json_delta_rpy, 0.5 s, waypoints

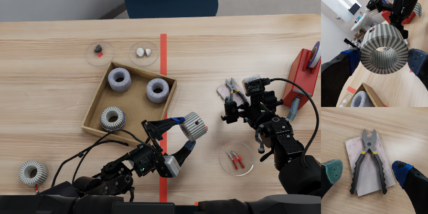R 380 -204 46, 75 23 -62, 29 -96 0, 66. L 247 -50 135, 57 -82 0, -58 -40 -71, 62. Camera -1 -11 865, 39 3 -92, 2 -100 -3

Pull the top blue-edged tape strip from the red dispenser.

{"right": {"position": {"x": -35.1, "y": -41.3, "z": 63.5}, "rotation": {"roll": -0.3, "pitch": 6.6, "yaw": -10.5}, "grip": 0.55}, "left": {"position": {"x": 0.1, "y": 0.2, "z": -0.1}, "rotation": {"roll": 0.0, "pitch": 0.1, "yaw": 0.1}, "grip": 0.50}}
